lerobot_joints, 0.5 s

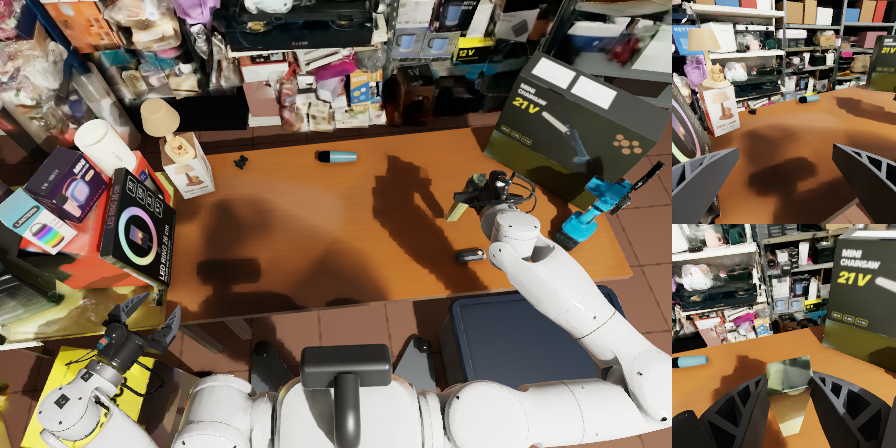R joints 4 -3 -1 -122 112 25 -44, 518 -329 309, 87 -4 -49, -6 -100 -2, 26. L joints 121 -78 -164 -122 -22 31 -83, 254 412 251, 89 -38 -26, -39 -92 1, 90. Camera -28 1 1153, 47 1 -88, -1 -100 -2
{"right_j1.pos": 3.5, "right_j2.pos": -3.2, "right_j3.pos": -0.8, "right_j4.pos": -121.7, "right_j5.pos": 111.7, "right_j6.pos": 25.2, "right_j7.pos": -43.8, "right_grip.pos": 29, "left_j1.pos": 121.1, "left_j2.pos": -78.4, "left_j3.pos": -164.1, "left_j4.pos": -122.0, "left_j5.pos": -22.0, "left_j6.pos": 30.9, "left_j7.pos": -82.7, "left_grip.pos": 100}

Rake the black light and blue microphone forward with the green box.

{"right_j1.pos": 1.8, "right_j2.pos": -28.6, "right_j3.pos": -1.6, "right_j4.pos": -112.6, "right_j5.pos": 111.9, "right_j6.pos": 12.8, "right_j7.pos": -58.5, "right_grip.pos": 0, "left_j1.pos": 121.1, "left_j2.pos": -78.4, "left_j3.pos": -164.1, "left_j4.pos": -122.0, "left_j5.pos": -22.0, "left_j6.pos": 30.9, "left_j7.pos": -82.7, "left_grip.pos": 100}
